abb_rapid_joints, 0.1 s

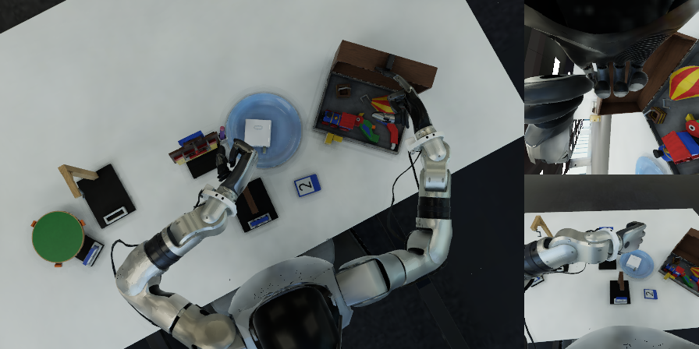R joints 10 -55 -22 13 42 12 25, 300 -336 179, 61 79 3, -77 58 26, 81, tips -15 -45 139, -18 -144 131, 5 -76 88, 19 -80 86, 30 -85 75. L joints -62 44 -52 -24 80 -27 -30, 330 -17 219, 87 10 -48, 5 -99 -11, 22, tips -1 79 134, -4 114 134, 7 79 84, 22 81 85, 36 82 77. Camera 183 -22 1339, 6 -3 -100, -40 -92 0
T_ROB_R: MoveAbsJ [10.2,-55.1,-21.7,13.4,41.9,11.5,25.4], vmax, fine, tool0;
T_ROB_R: g_MoveTo 80.8;
T_ROB_R: Set_thumb [-15.2,-44.6,138.8];
T_ROB_R: Set_index [-18.4,-143.6,131.4];
T_ROB_R: Set_middle [5.1,-76.0,87.5];
T_ROB_R: Set_ring [19.3,-79.6,85.6];
T_ROB_R: Set_little [30.3,-84.8,75.2];
T_ROB_L: MoveAbsJ [-62.2,43.7,-51.6,-24.1,79.7,-26.6,-30.2], vmax, fine, tool0;
T_ROB_L: g_MoveTo 21.6;
T_ROB_L: Set_thumb [-1.3,78.8,133.7];
T_ROB_L: Set_index [-3.6,113.8,133.5];
T_ROB_L: Set_middle [6.7,78.7,84.5];
T_ROB_L: Set_ring [21.6,81.0,84.6];
T_ROB_L: Set_little [35.6,81.9,77.0];

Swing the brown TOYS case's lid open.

T_ROB_R: MoveAbsJ [7.6,-55.2,-20.4,17.1,39.6,8.3,26.7], vmax, fine, tool0;
T_ROB_R: g_MoveTo 84.0;
T_ROB_R: Set_thumb [-15.2,-44.8,138.9];
T_ROB_R: Set_index [-18.3,-143.3,131.5];
T_ROB_R: Set_middle [5.1,-75.9,87.7];
T_ROB_R: Set_little [30.3,-84.9,75.1];
T_ROB_L: g_MoveTo 24.4;
T_ROB_L: Set_thumb [-1.1,79.7,133.4];
T_ROB_L: Set_index [-3.6,113.7,133.5];
T_ROB_L: Set_little [35.6,81.9,76.9];
